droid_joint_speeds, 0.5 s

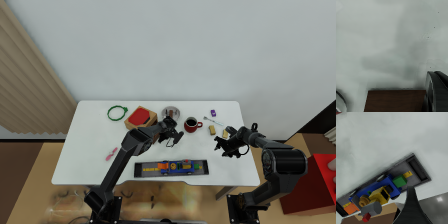R joints -1 93 -38 26 37 10, 255 -243 173, 10 28 -95, -55 -78 -29, 42. L joints -35 149 -106 14 52 80, 402 47 35, 9 13 -99, -82 57 1, 0. Camera -110 18 1065, 57 1 -82, 0 -100 -1

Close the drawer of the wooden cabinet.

[0.00, 0.00, 0.00, 0.00, 0.00, 0.00, 0.57, 0.16, 0.01, -0.03, -0.01, -0.02, 0.17, 1.00]
